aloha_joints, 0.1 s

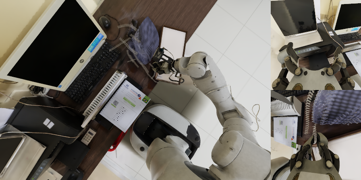R joints -109 -58 123 -112 -25 -15 68, 343 -395 82, 59 35 -73, 12 -93 -36, 8. L joints 83 -84 -124 -126 50 -32 -64, 456 350 294, 93 -25 -28, -25 -97 3, 121. Camera 373 -218 780, -3 -1 -100, -81 -59 3
[1.447, -1.472, -2.156, -2.201, 0.870, -0.557, -1.112, 1.00, -1.898, -1.014, 2.150, -1.954, -0.444, -0.266, 1.178, 0.07]

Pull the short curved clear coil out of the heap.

[1.447, -1.472, -2.156, -2.201, 0.870, -0.557, -1.112, 0.66, -1.912, -1.020, 2.167, -1.977, -0.437, -0.265, 1.178, 0.00]
